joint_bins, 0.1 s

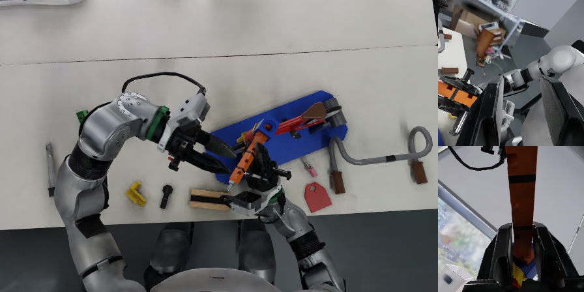R joints -11 -23 28 0 -46 -23 -53, 276 -60 200, 63 30 72, -30 -76 58, 13. L joints -79 45 -30 14 -73 67 -74, 237 -11 285, -42 -90 -11, -76 29 58, 27. Camera 176 -7 862, 15 2 -99, 3 -100 -1

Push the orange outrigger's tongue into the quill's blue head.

126 128 128 130 129 128 128 0 128 128 128 128 128 128 128 83
